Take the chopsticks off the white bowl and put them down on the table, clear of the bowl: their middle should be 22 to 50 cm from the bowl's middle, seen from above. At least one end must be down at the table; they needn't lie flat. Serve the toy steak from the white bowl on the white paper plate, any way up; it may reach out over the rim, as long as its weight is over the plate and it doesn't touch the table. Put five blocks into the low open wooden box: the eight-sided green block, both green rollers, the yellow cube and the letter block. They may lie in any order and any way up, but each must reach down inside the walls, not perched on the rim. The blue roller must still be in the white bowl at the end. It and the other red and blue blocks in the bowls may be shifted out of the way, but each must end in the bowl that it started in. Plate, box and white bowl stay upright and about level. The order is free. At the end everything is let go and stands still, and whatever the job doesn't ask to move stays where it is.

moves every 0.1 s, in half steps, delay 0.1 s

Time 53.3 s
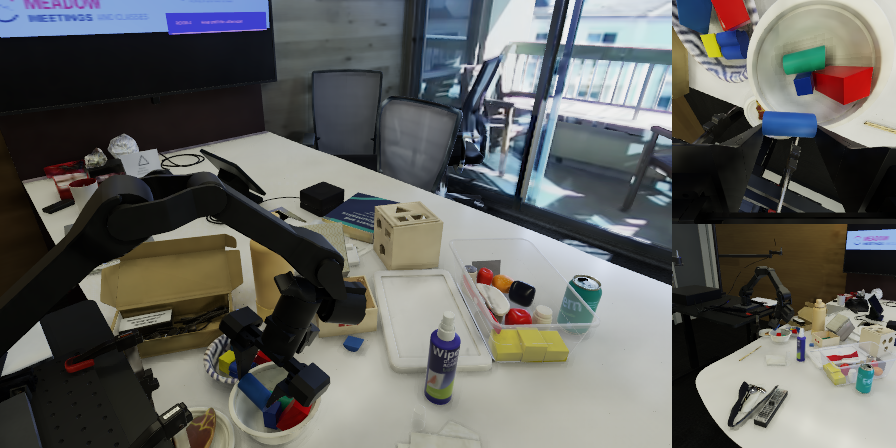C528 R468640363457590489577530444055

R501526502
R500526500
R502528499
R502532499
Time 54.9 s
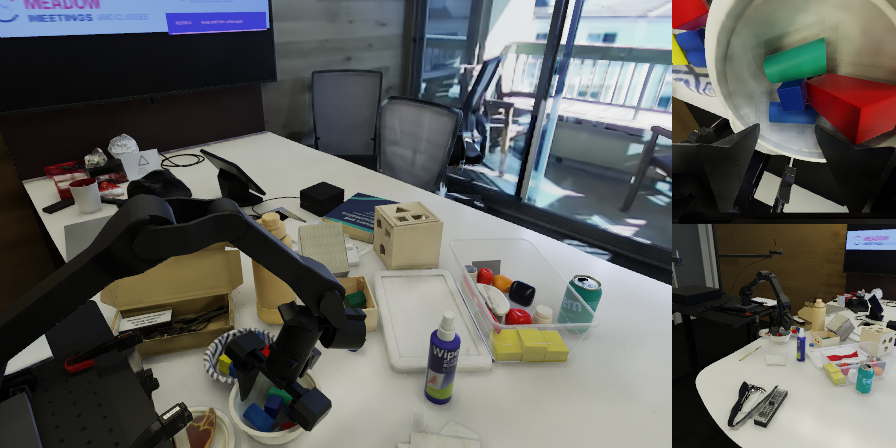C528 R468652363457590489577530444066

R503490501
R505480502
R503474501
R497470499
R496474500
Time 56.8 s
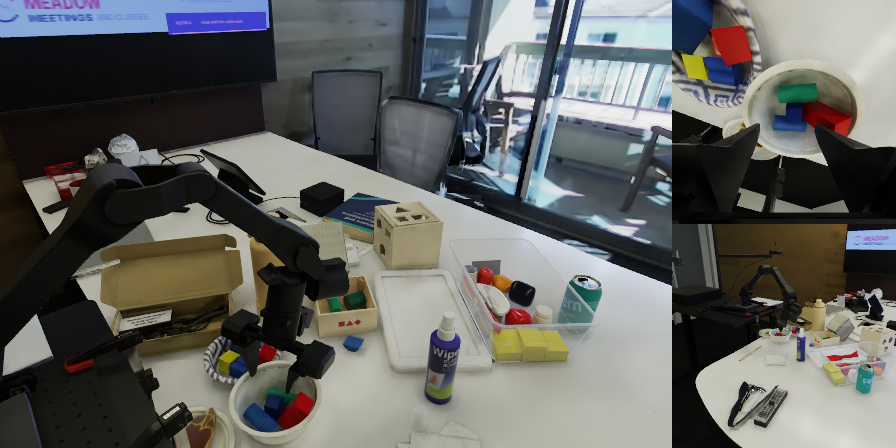C528 R475645377492598484594502466066

R505502504499496494500
hold
hold
hold
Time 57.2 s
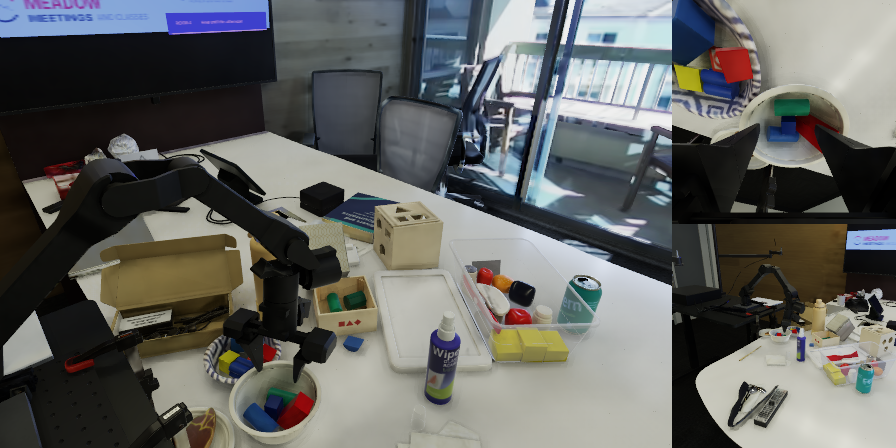C528 R475645377493598483594501467065

hold
R508506498506494499500
R518512495512488498500
R512522494508490498500
R504526498
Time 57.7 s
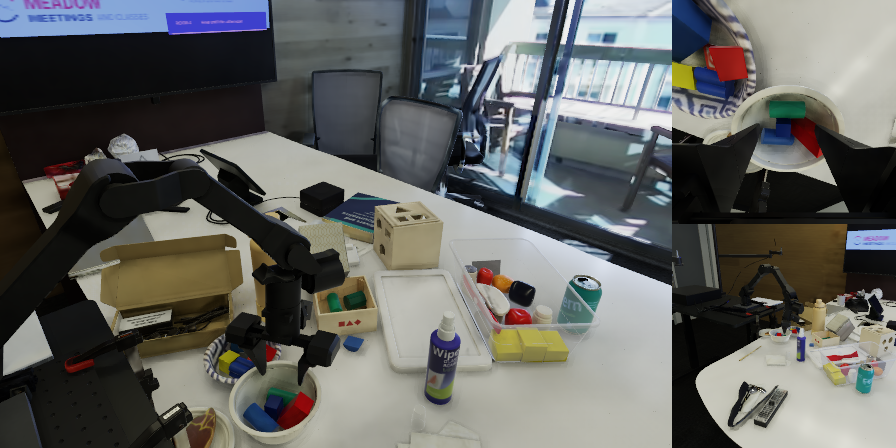C528 R478648376495599489596502472066

R497530499
R498530496
R500530496
R500530496
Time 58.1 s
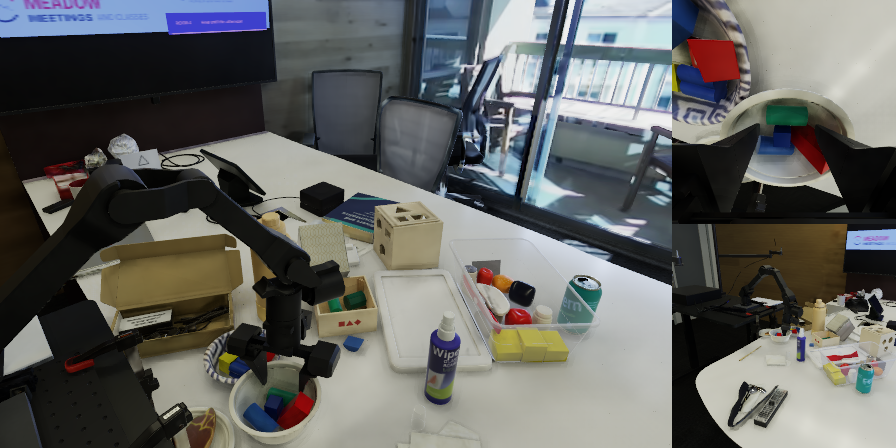C528 R477653375494599488596502472066

R498532496
R499522498
R499514498
R501510497
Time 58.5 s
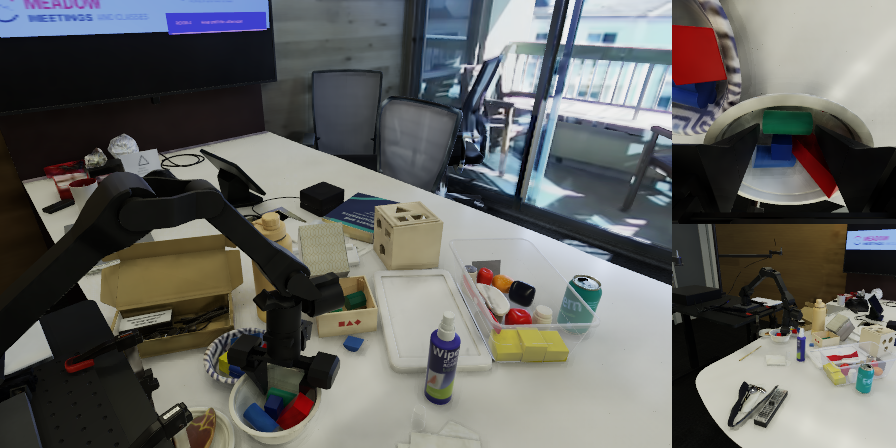C528 R477658375495599488596502472066

R498510496500500500495
R500504500500500500495
R499502498500500500490
R500500500500500500490
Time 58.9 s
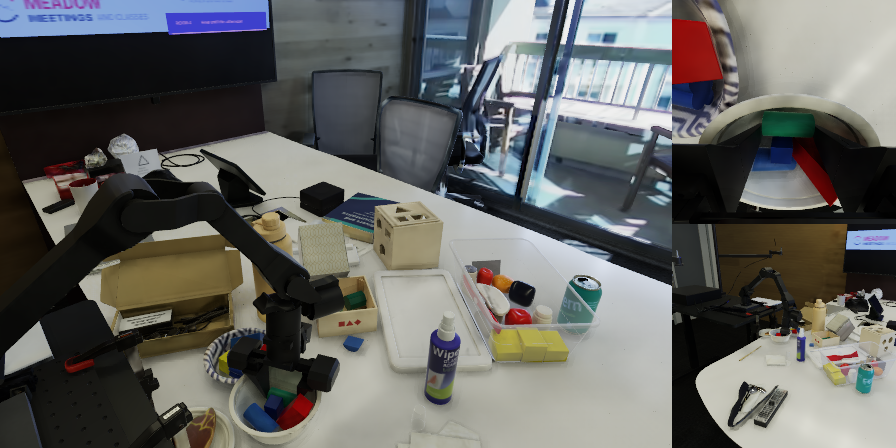C528 R477659375495599488596502472056

R500500500500500500490
R501500502500500500490
R500500500500500500490
R500500500500500500490
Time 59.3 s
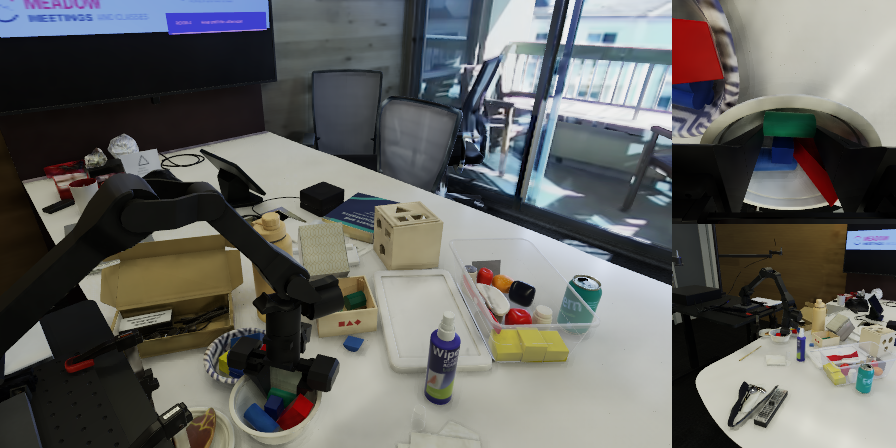C528 R477659375495599488596502472052

R500500500500500500495
R500500500500500500495
R500488500500500500495
R500476500500500500505
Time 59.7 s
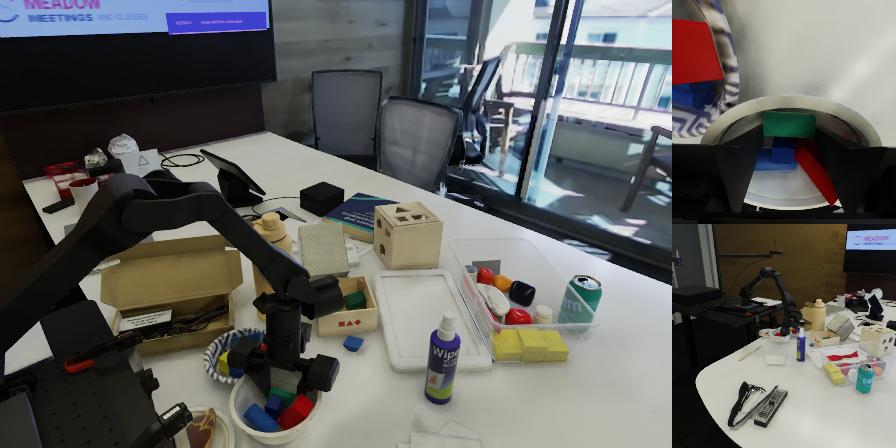C528 R477658375495599488596502472053

R503470501
R500470500
R502470499
R503472501
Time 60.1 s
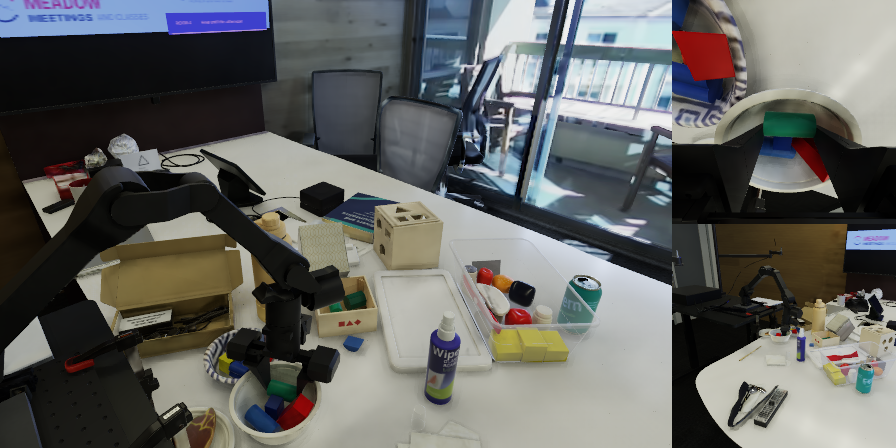C528 R477652375495599488596502472053

R504472498
R504472498
R505470497
R505472497
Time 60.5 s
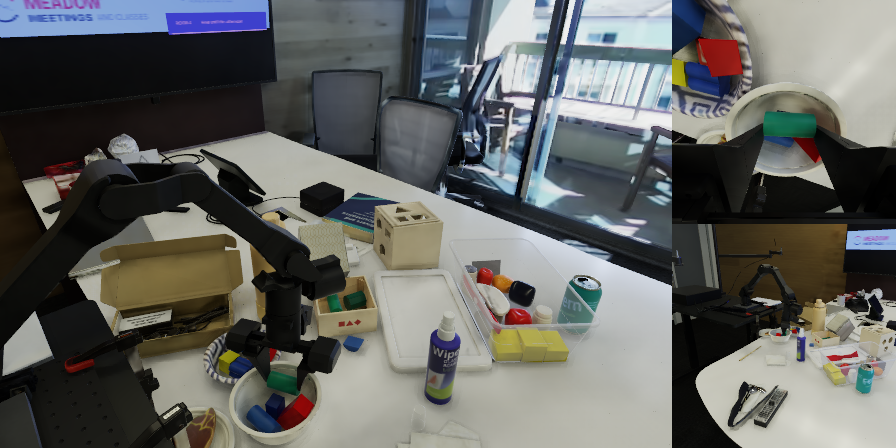C528 R478646374495599488596502472053

R506472499
R505470497
R507470496
R509472495
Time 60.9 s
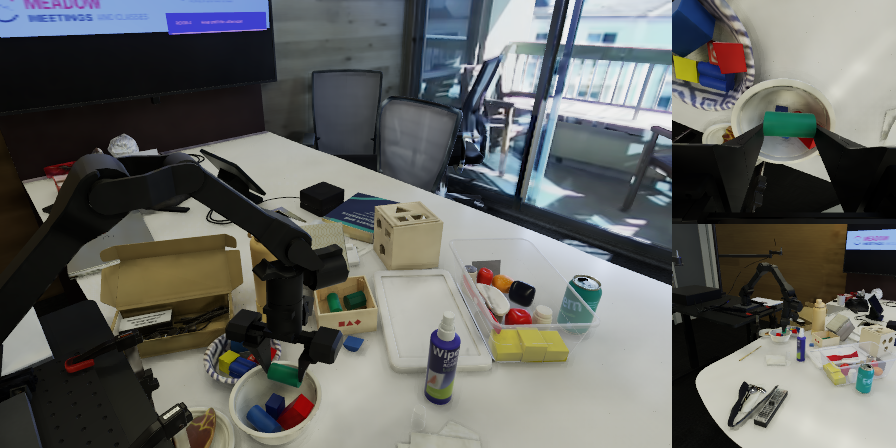C528 R479641374495599488596502472053

R505484497
R502494499
hold
hold
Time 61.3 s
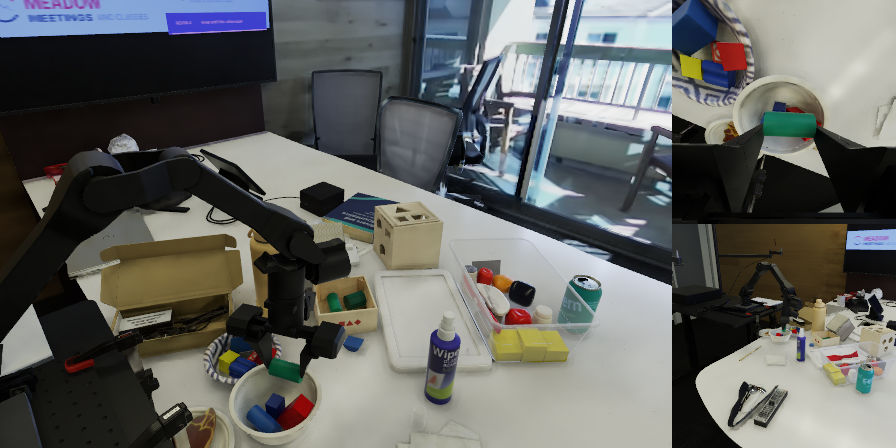C528 R479639374495599489596502472053

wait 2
R513500516504498495500
R545504556515490485500
R582506606526482473500
R606502648536474461500
R612490674541470454500
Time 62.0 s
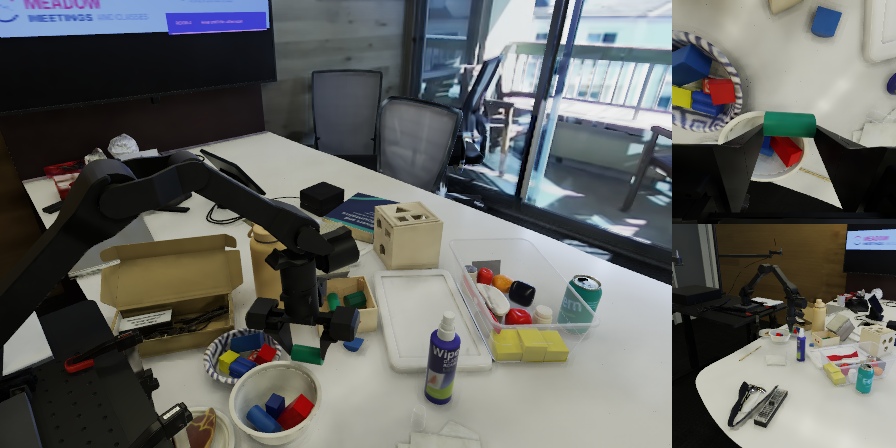C528 R493641392512599504598489481053

R603476681543468453500
R582468667539470457500
R555466633531476464500
R530474584519484476500
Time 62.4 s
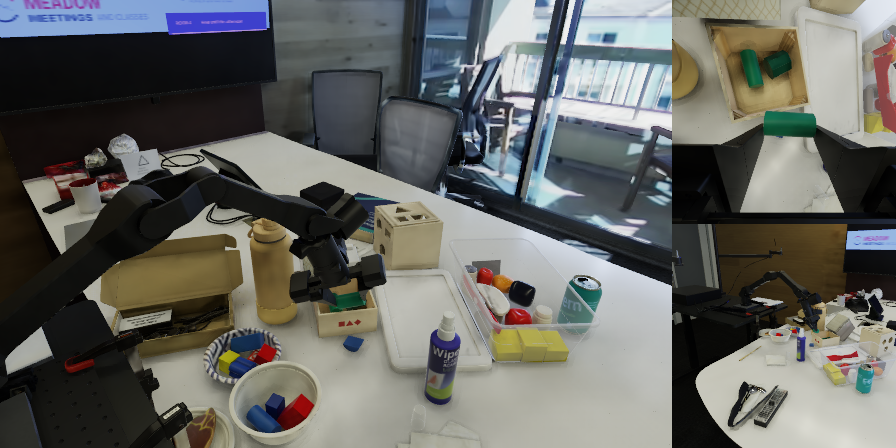C528 R510637425535587535593464495053

R510492533507494492500
R503500505
hold
hold
